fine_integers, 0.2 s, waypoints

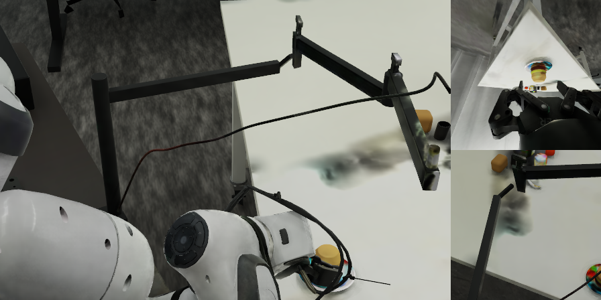R 506 -236 885, 76 24 -61, -30 95 0, 88. Camera 7 -872 1614, 39 74 -55, 88 -47 0
50569,-23597,88548,-3415,22015,1666,8774

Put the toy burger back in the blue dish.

48951,-23465,90212,-3432,22177,1784,8820
